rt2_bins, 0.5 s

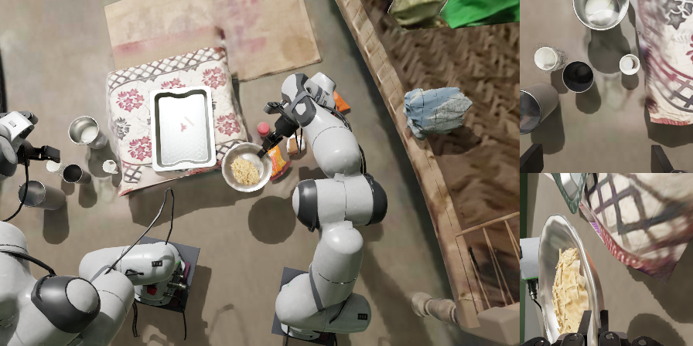R 456 -10 209, -70 48 -53, 45 -29 -85, 9. L 239 623 410, 0 -1 -100, 31 -95 0, 88. Camera 126 -71 1461, 20 4 -98, 21 -98 0

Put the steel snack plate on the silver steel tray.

0 130 172 136 128 128 102 255 128 128 128 128 128 128 0
